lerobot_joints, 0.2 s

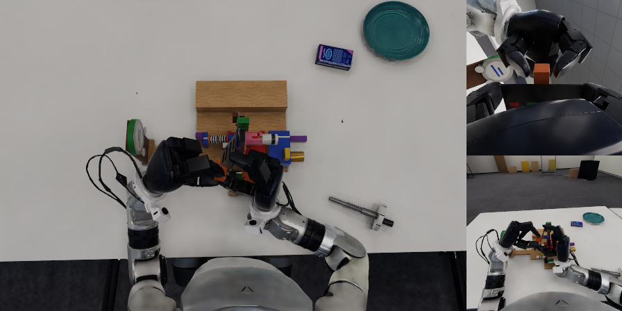R joints -22 -27 66 -12 -19 2 -78, 260 41 224, 31 92 25, 19 -32 93, 83, tips -23 33 119, -27 131 119, -53 46 56. L joints -3 13 6 -8 6 -44 -24, 246 53 230, 2 -94 -33, 20 -32 93, 26, tips 8 66 124, 13 107 122, 51 52 62. Camera 147 23 832, 22 1 -98, 3 -100 0
{"right_j1.pos": -22.0, "right_j2.pos": -26.6, "right_j3.pos": 66.1, "right_j4.pos": -11.7, "right_j5.pos": -18.8, "right_j6.pos": 2.5, "right_j7.pos": -78.1, "right_grip.pos": 88, "right_thumb_x.pos": -23.3, "right_thumb_y.pos": 32.7, "right_thumb_z.pos": 118.8, "right_index_x.pos": -26.5, "right_index_y.pos": 130.5, "right_index_z.pos": 119.2, "right_middle_x.pos": -52.6, "right_middle_y.pos": 46.4, "right_middle_z.pos": 55.8, "left_j1.pos": -3.2, "left_j2.pos": 12.9, "left_j3.pos": 5.7, "left_j4.pos": -7.5, "left_j5.pos": 5.9, "left_j6.pos": -43.6, "left_j7.pos": -24.1, "left_grip.pos": 28, "left_thumb_x.pos": 7.5, "left_thumb_y.pos": 66.2, "left_thumb_z.pos": 123.6, "left_index_x.pos": 12.8, "left_index_y.pos": 107.4, "left_index_z.pos": 121.7, "left_middle_x.pos": 50.8, "left_middle_y.pos": 52.1, "left_middle_z.pos": 61.7}

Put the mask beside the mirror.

{"right_j1.pos": -22.0, "right_j2.pos": -26.6, "right_j3.pos": 66.1, "right_j4.pos": -11.7, "right_j5.pos": -18.8, "right_j6.pos": 2.5, "right_j7.pos": -78.1, "right_grip.pos": 73, "right_thumb_x.pos": -23.3, "right_thumb_y.pos": 32.7, "right_thumb_z.pos": 118.8, "right_index_x.pos": -26.6, "right_index_y.pos": 130.7, "right_index_z.pos": 119.1, "right_middle_x.pos": -52.6, "right_middle_y.pos": 46.4, "right_middle_z.pos": 55.7, "left_j1.pos": -3.3, "left_j2.pos": 12.2, "left_j3.pos": 5.2, "left_j4.pos": -7.6, "left_j5.pos": 7.0, "left_j6.pos": -43.6, "left_j7.pos": -23.8, "left_grip.pos": 34, "left_thumb_x.pos": 7.4, "left_thumb_y.pos": 66.7, "left_thumb_z.pos": 123.5, "left_index_x.pos": 12.8, "left_index_y.pos": 107.2, "left_index_z.pos": 121.7, "left_middle_x.pos": 50.8, "left_middle_y.pos": 52.1, "left_middle_z.pos": 61.7}
